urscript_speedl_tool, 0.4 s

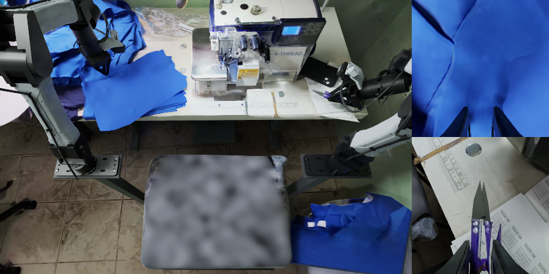R 411 675 433, -61 75 25, 45 7 89, 19. L -380 697 565, -1 100 -7, 67 -4 -74, 20. Camera 748, -1 92 39, 100 1 0

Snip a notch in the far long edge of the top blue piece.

speedl(in_tool([-0.074, 0.066, 0.024, -0.02, -0.04, -0.08]), a=5) # right
rq_move(255) # right
speedl(in_tool([-0.031, 0.045, -0.112, 0.00, -0.01, 0.00]), a=5) # left
rq_move(192) # left
